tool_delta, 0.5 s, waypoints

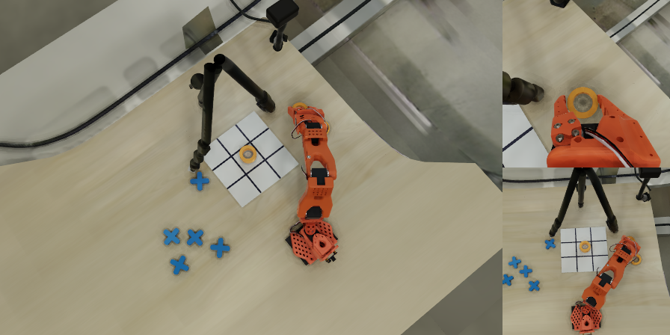R 124 1126 458, -1 78 63, 100 0 1, 40. Camera 1166, 0 96 26, 100 0 0

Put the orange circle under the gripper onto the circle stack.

R454404441526500468486
